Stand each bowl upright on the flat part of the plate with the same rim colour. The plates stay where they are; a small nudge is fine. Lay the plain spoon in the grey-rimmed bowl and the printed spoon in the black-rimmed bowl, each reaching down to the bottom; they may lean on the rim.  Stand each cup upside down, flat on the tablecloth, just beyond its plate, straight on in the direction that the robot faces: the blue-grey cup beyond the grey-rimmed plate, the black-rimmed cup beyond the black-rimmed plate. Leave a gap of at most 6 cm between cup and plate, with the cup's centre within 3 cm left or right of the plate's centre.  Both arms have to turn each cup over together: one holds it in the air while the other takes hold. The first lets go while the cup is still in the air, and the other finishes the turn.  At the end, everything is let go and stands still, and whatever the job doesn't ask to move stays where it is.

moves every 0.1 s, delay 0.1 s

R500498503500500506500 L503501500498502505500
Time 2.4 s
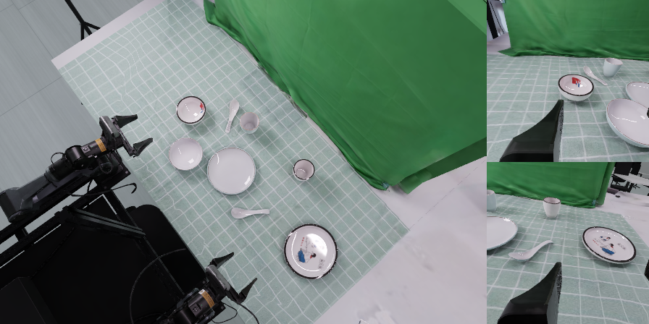C575 R501793247573534560567484428099 L415790361581525553556492418099

R500496505501500512500 L505502499497503511500
R501494509501501518476 L509503499495505516460
R501493513502502521476 L512503499494507519460
R503495515500503522489 L515505499494509521460
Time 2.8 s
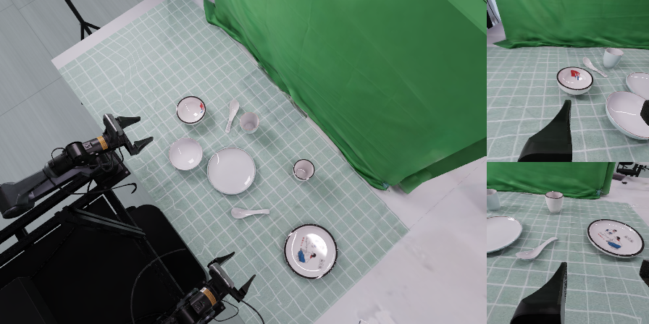C575 R501793249567544559568494427081 L417791360579537549554495416073

R504498517500503523500 L517506499494510521470
R505500519499504524500 L518508500494511520484
R505501521499505524500 L519509500494512520500
R507502523497506523500 L520509500493513519500
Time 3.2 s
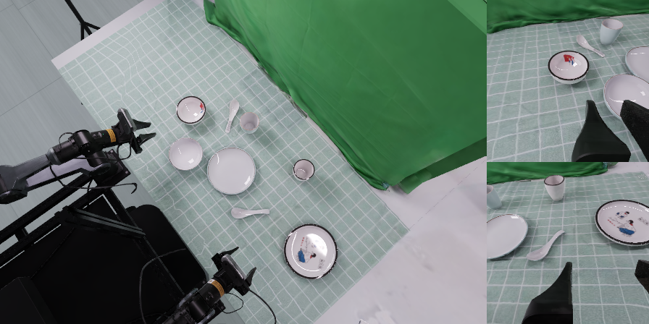C575 R502792254556561556565509425075 L422793360572559537545502411034

R508503524496507522500 L521509500492513518500
R510505525494508520500 L523510500492514517500
R511506526493509520500 L523512501492514516500
R512508528492510518500 L525513501491516515500
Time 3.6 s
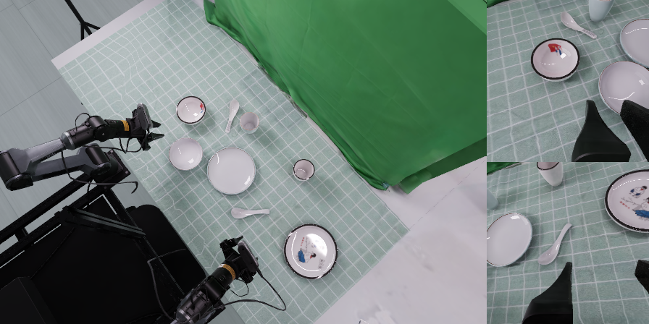C575 R505794262542577549554522419075 L429797360562576522530503405034

R513510528491510517500 L526514501491516514500
R514513530489510516500 L527515501490517513500
R515514531489511515500 L528517501490518512500
R515516532488512512500 L529520500489519511500
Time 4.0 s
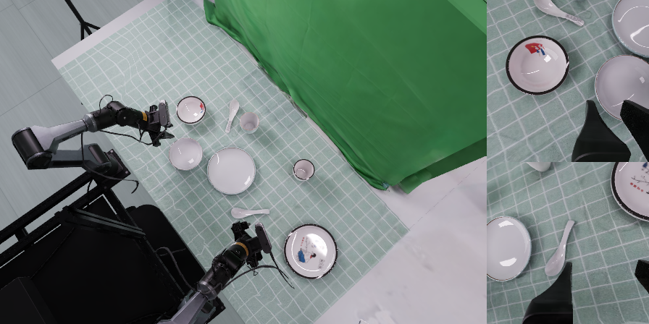C575 R508798271531588537541523412075 L437801361552585506514498401034

R515517532488512510500 L530520500488519509500
R515519531488512508500 L525519499489516507500
R514519529489511506500 L519517498490513505500
R510514520492508504500 L512511497493508503500
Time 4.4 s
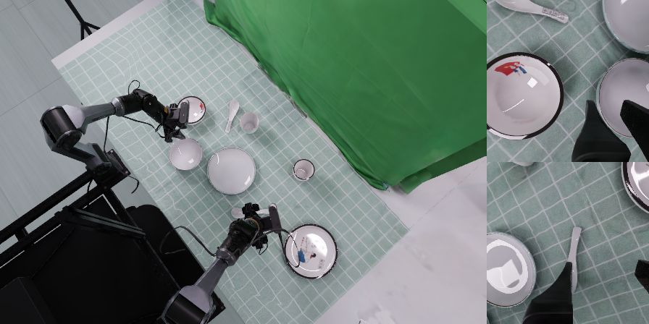C575 R513804282522595521526515405075 L446809362540591486495487401034

R508512515493507502500 L506505498496504501500
R506512513494506501500 L503501498497501500500
R506511513494506501500 L502500498
R505510511495505501500 L502500498
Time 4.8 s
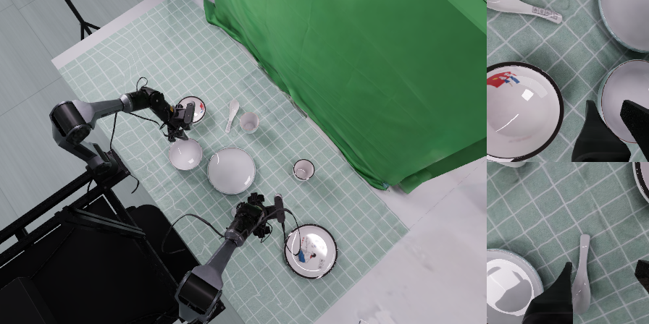C575 R516809289519597512517509402075 L449811362536591479488483402034

R504507508496503500500
R503506506496502500500
R503506505496502500500
R503506505497502500500
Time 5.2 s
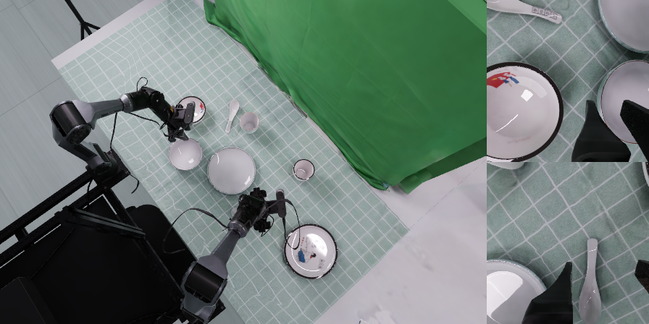C575 R517812293519598507512505401075 L449811362536591479488482402034

R503506505497502500500
R502506505497502500500
R502505503497501500500
R501503501
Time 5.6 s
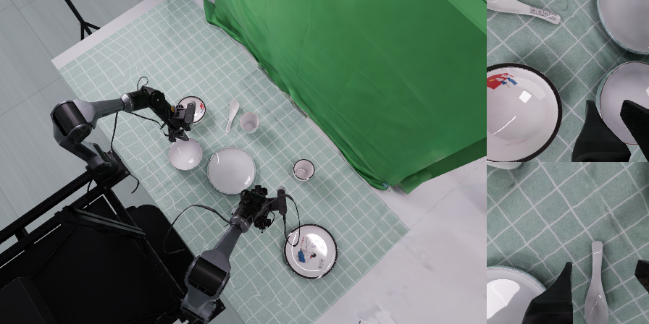C575 R518814295518598505509503400075 L449811361536590478488481403034

hold
hold
hold
R502510498498500499461 L500507498
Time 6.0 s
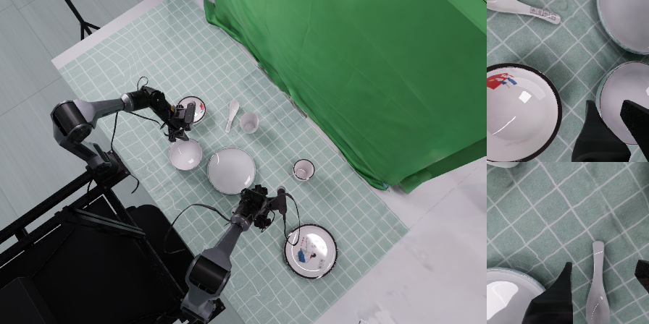C575 R518815295518598504509503400075 L449811361536590478488480403034

R501520497498501499461 L499514496
R502528497499501499476 L500521495
R502532498499500500495 L501525495
R502530499 L502524495
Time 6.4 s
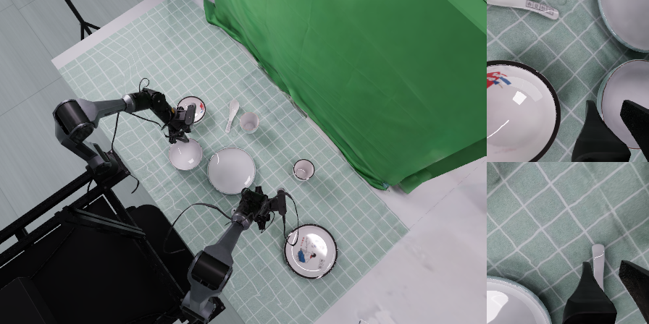C575 R518820294518598501508500400037 L449815360536590476488479403034

R502526500 L503521495
R501517499 L501514496501500501465
R501509499 L500509497501500501465
R501504499501500500464 L499505498501500501482
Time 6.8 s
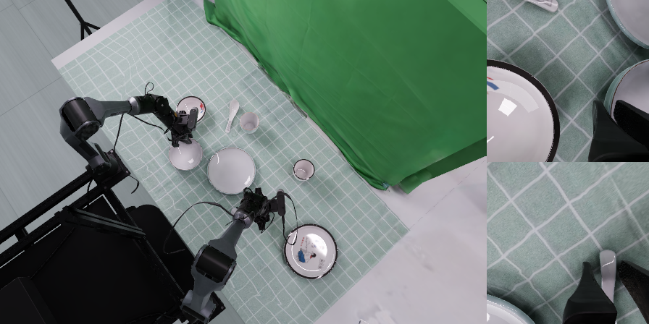C575 R518827294518598501508500400037 L450820359536590476488479403011

R501505499500500500464 L498505499
R500505498500500500479 L498505499
R500505498500500500485 L498505498
R500506498500500500485 L498497499
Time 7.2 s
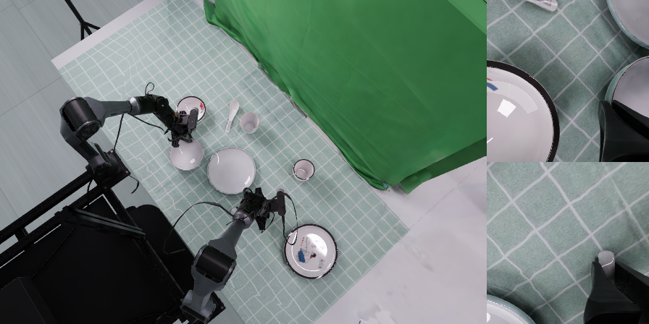C575 R518827295518598502508500400016 L450821359536590476488479403004

R500506498500500500485 L498489499
R500497498 L498480499
R500489497 L499471499
R500479497 L501469499
R500470498 L500471498
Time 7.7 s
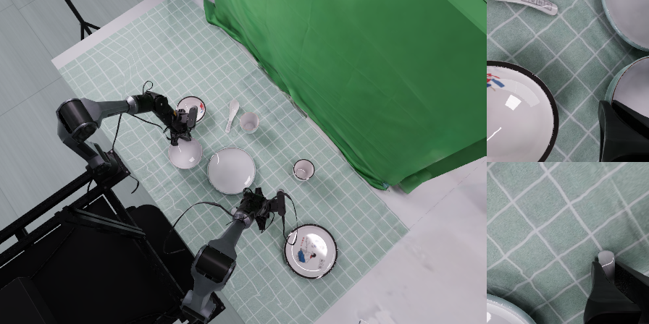C575 R518826294518598501508500400016 L450816360535591477489480403004

R500472499 L500480498
R500479500 L500488498
R499485500 L500493499
R499487500 L501493499
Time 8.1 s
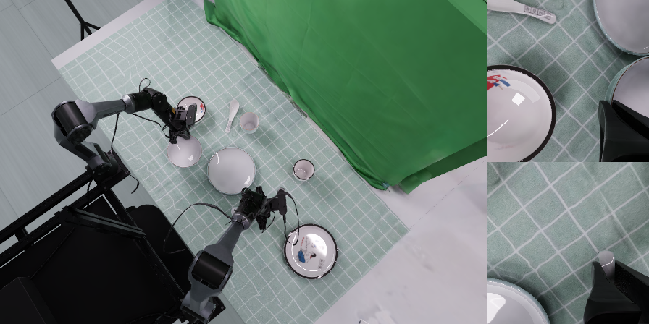C575 R519819294519598501509499400016 L450812359535591477489479403004

R499488500 L501493499
R499491501 L501493499
R500493501 L501493499
R500495501 L501493499
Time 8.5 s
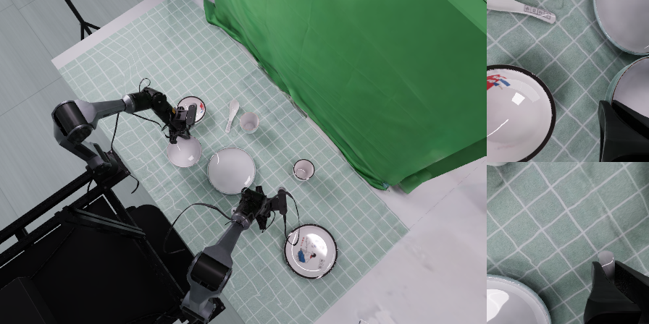C575 R519817294519598501508499400016 L450811359535591477489479403004

R500495501 L501495499
R499495501 L501497499
R500495501
R500495501
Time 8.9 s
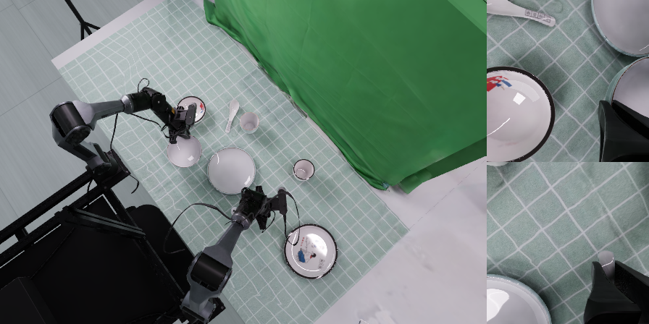C575 R519817294519598501509499400016 L450810359535591477489480403004

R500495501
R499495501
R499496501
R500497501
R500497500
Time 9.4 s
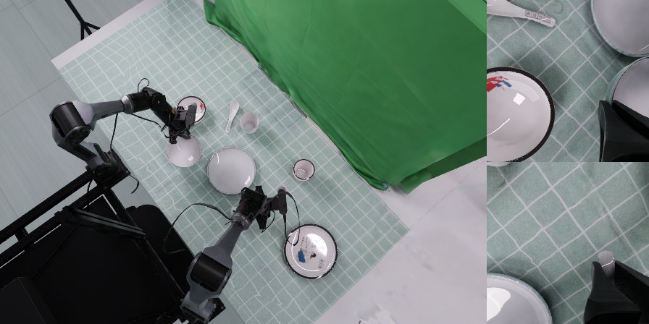C575 R519817294519598501509499400016 L450810359536591477489480403004

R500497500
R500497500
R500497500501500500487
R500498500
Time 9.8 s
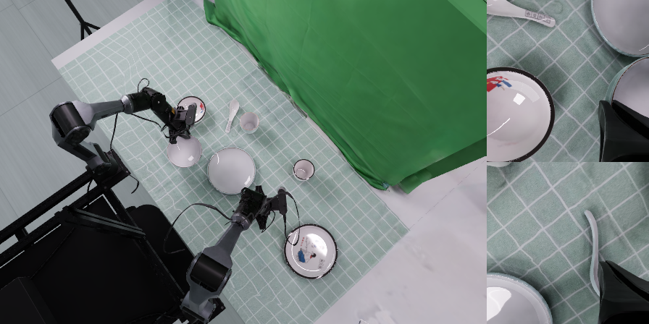C575 R519816294519598501509500400000 L450810359536591477489480403004

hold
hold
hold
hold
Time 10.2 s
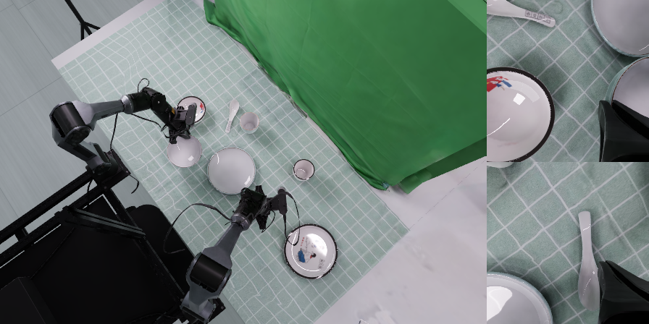C575 R519816294519598502509500400000 L450810359536591477489480403004

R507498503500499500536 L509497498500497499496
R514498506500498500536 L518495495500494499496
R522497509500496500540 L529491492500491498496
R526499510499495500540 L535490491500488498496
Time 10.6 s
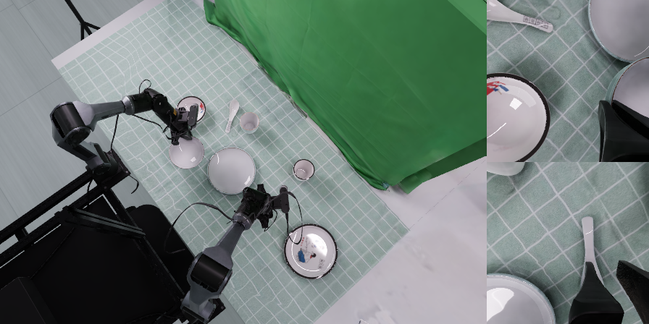C575 R521814296520598503510501401037 L453808357537590478491480403004

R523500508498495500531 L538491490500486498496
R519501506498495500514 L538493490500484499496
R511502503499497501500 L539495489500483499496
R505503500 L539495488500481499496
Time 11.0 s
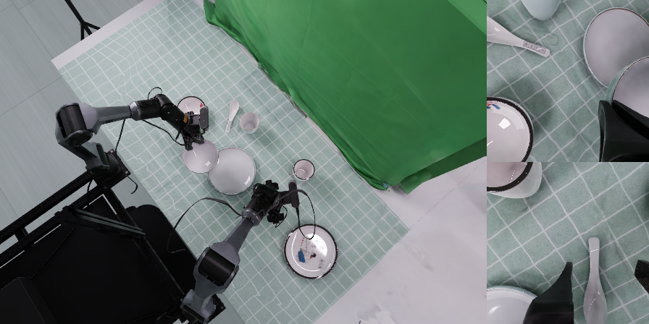C575 R529813299520598504516501401075 L465804352540590483504480402004

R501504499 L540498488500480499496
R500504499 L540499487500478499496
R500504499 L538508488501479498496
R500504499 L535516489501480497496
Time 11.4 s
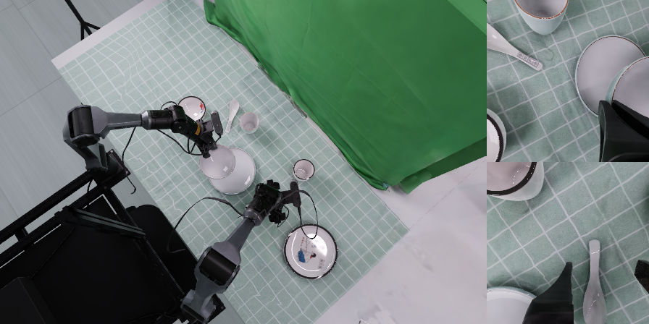C575 R529813299520598505517501401075 L476803347542591492525480405004

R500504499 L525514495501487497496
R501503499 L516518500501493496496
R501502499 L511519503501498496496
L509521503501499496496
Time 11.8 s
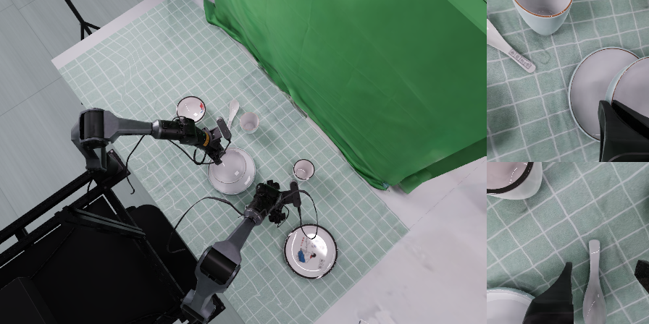C575 R529814299519598504517501401075 L482808344543591498538481410004

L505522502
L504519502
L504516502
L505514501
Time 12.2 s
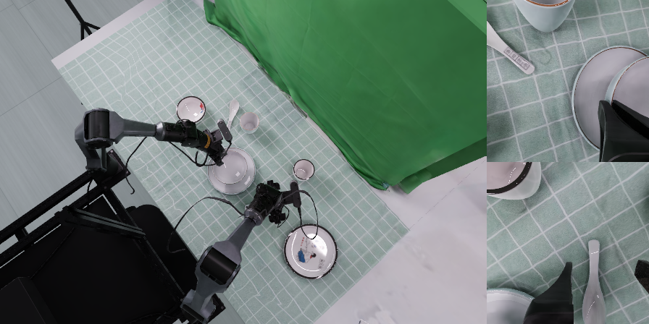C575 R529814299519598504517501401075 L483814344543590499539481410004

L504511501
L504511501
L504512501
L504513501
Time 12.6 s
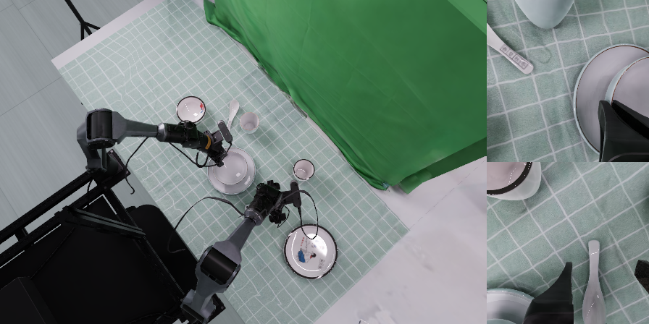C575 R529814299519598504517501401075 L483816344544590499539480410004

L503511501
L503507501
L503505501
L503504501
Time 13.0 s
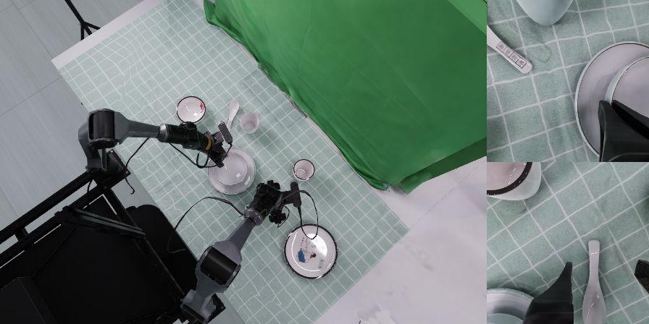C575 R529814299519598504517501401075 L483818344543590499539480410004

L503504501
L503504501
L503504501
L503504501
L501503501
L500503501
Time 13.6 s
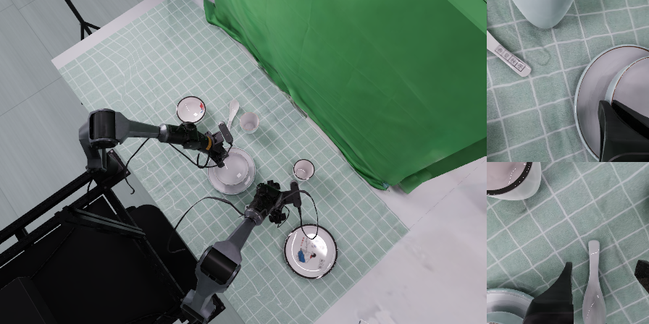C575 R529814299519598504517501401075 L484819345545589499538480410004

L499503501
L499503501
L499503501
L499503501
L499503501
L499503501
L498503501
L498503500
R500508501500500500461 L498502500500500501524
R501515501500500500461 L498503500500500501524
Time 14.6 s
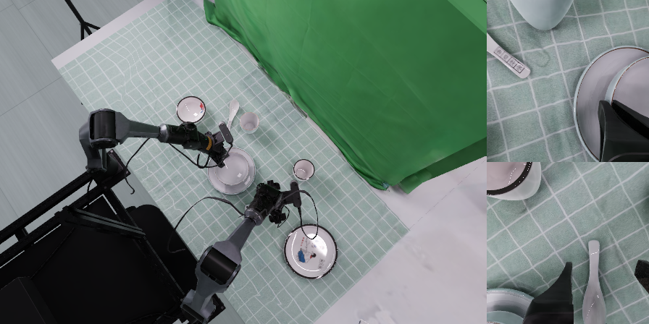C575 R529814299519598504517500401068 L484819345546589499538480410008

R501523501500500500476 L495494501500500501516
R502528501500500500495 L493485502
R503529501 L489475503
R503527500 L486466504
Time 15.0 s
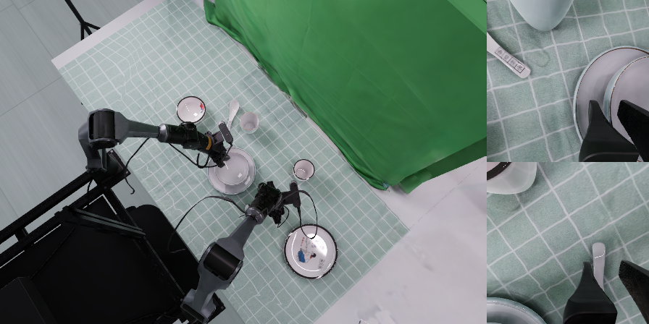C575 R529821299518598503517500402037 L484817344546589499538479410027

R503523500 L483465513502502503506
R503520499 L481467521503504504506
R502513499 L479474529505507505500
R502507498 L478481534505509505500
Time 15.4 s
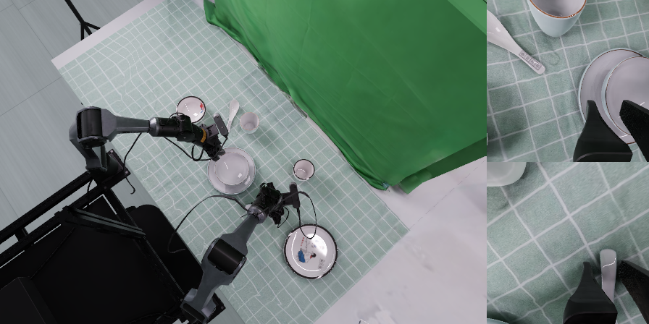C575 R530827300517598503517500401036 L479808349544590500537482409033

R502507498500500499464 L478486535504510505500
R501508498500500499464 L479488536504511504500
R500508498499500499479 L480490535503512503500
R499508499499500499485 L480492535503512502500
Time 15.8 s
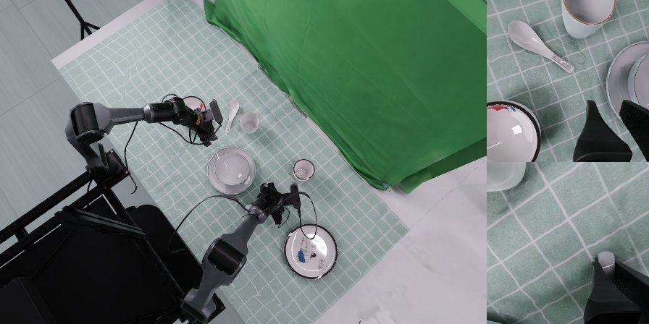C575 R531827300518598504516501401016 L473805362539592500528488405033

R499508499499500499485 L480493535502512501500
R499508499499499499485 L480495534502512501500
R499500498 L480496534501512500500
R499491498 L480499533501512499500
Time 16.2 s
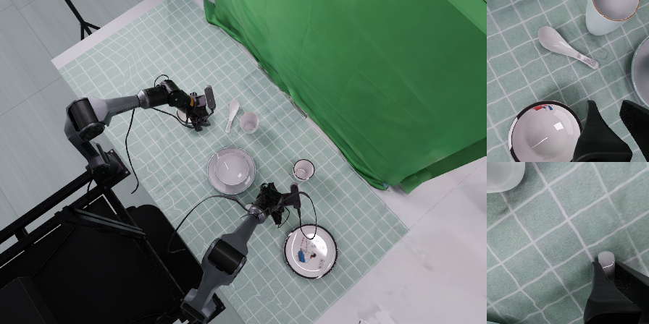C575 R531827300518598504516501401016 L467804375539592498517491402033

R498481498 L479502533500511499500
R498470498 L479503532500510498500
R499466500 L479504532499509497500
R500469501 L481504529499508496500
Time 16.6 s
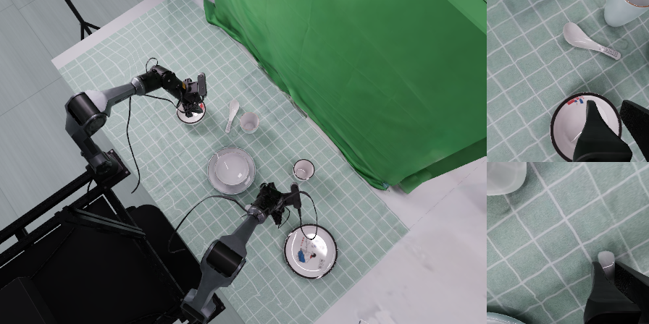C575 R531823299518598502516499401016 L460805387541591496507492401033

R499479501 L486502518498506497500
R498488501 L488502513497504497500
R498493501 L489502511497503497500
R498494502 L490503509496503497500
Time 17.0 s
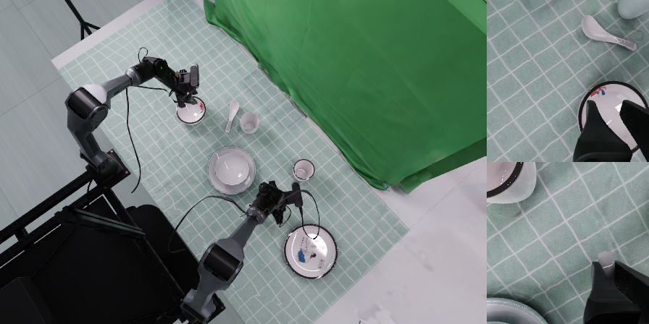C575 R531817299519598502516499401016 L455807396545589494502492400033

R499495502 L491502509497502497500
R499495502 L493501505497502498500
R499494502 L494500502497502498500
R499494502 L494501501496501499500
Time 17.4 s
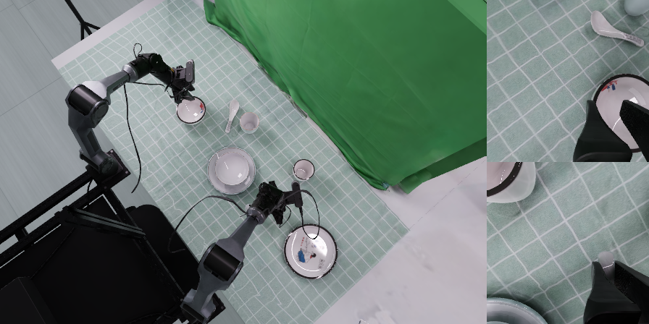C575 R531817299518598502516499401016 L452808400548588493501491400033

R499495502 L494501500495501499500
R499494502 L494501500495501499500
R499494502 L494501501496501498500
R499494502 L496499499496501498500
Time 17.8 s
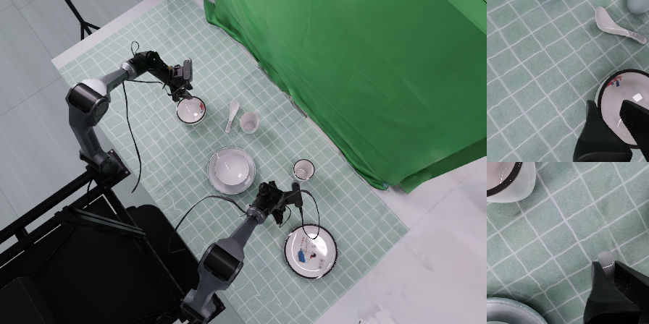C575 R531817299518598502516499401016 L451809402549587491502489401033

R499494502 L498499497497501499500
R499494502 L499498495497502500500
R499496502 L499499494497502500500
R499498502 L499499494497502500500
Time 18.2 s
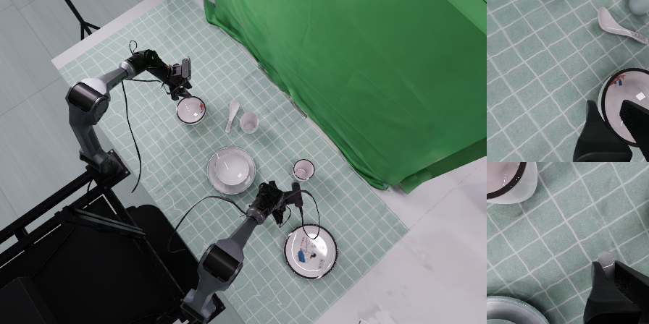C575 R531816299519598503516499401016 L450809403550586491503488401033

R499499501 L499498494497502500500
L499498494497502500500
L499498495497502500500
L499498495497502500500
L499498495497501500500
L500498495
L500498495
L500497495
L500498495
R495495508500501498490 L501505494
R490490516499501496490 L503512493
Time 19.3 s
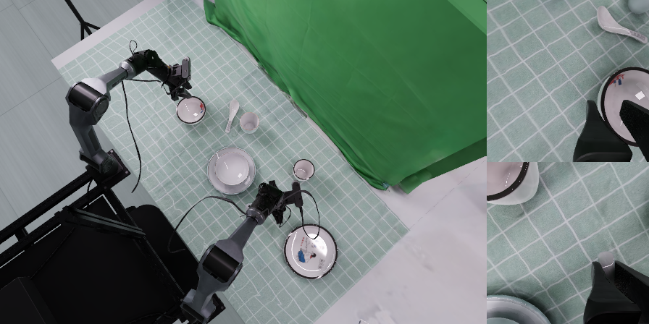C575 R531816299519598503517500401016 L450810403550586490502488401033

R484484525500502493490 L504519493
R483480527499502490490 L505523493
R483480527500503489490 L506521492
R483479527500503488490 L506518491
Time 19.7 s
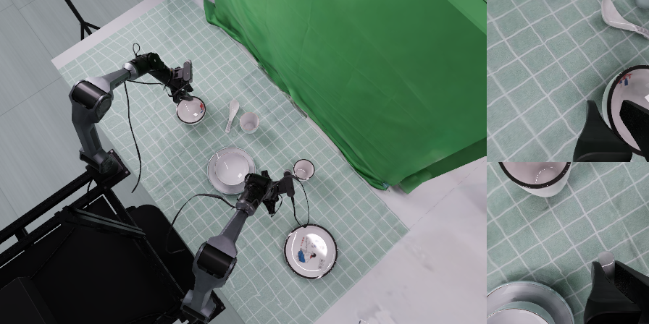C575 R525810308526596504516500401016 L451815402550586490503487401033

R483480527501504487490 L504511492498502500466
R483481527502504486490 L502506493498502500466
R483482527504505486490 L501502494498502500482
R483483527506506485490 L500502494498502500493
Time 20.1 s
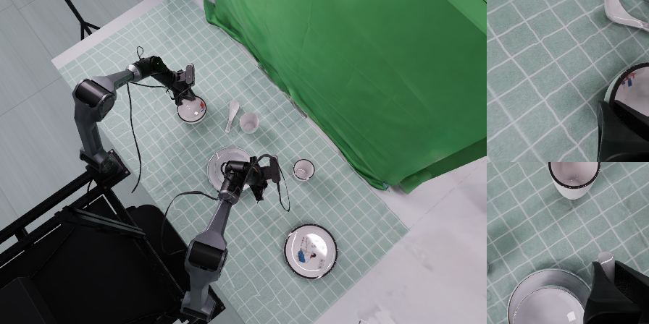C575 R517802318539592506514501401016 L452819402550586490502487401008

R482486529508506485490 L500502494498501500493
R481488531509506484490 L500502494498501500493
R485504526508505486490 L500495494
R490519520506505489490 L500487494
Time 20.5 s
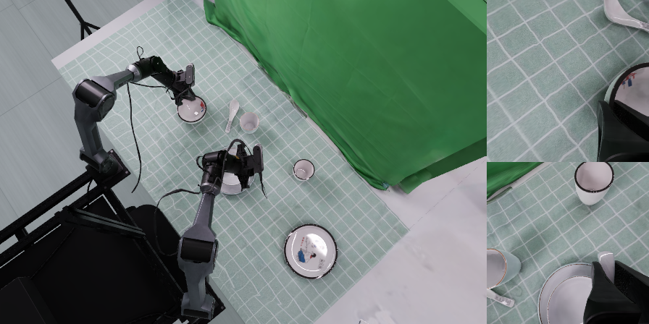C575 R510796328553584513510509401016 L452819402551586490502487401008

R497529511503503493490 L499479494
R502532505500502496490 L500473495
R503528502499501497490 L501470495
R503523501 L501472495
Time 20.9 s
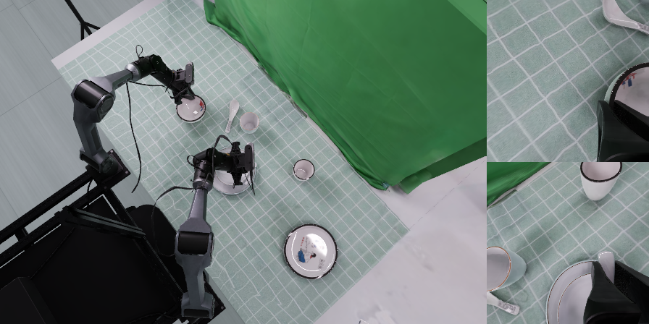C575 R507803331559580513506512401016 L452816402550586490502487401008

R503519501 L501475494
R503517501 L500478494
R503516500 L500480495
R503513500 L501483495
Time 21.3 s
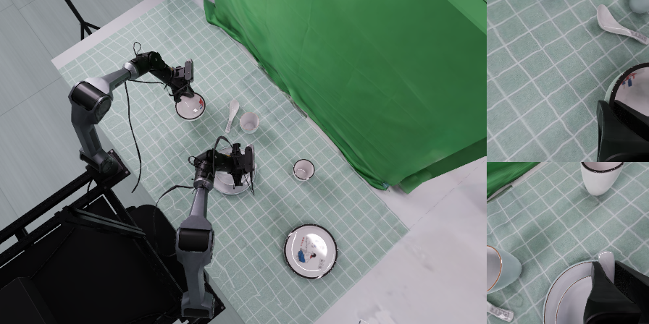C575 R508808332559579513506512401016 L452812402550586489502487401008

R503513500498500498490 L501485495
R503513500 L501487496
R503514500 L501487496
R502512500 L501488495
